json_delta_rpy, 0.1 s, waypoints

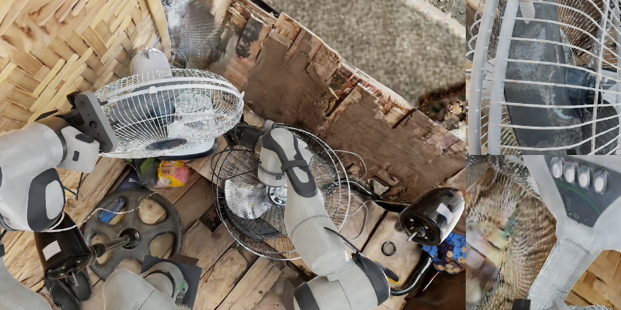R 598 221 224, 26 88 -39, -86 3 -52, 0. L 479 448 627, 51 -14 -85, -75 -56 -36, 47. Camera 330 120 1469, 14 3 -99, 22 -98 0

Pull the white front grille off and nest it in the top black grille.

{"right": {"position": {"x": -1.5, "y": 5.1, "z": 5.7}, "rotation": {"roll": 0.5, "pitch": -0.6, "yaw": 0.4}, "grip": 0.01}, "left": {"position": {"x": -0.6, "y": -5.2, "z": -10.8}, "rotation": {"roll": -0.5, "pitch": 1.1, "yaw": -0.4}}}
